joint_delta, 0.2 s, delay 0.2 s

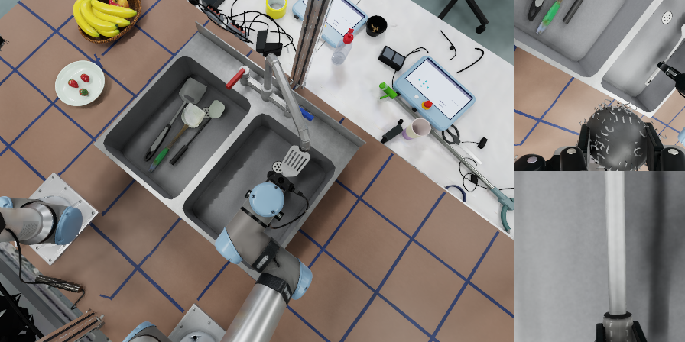R joints 92 -76 108 -122 -90 -2, 530 -222 109, -1 0 -100, 7 -100 0, 20. L joints -60 -90 -51 -144 62 -6, 422 320 589, 3 -52 -85, 63 -65 42, 39. Camera 492 -229 976, 13 12 -98, 64 -77 -1

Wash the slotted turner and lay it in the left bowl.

R442430454614502318480 L500500500500500500461
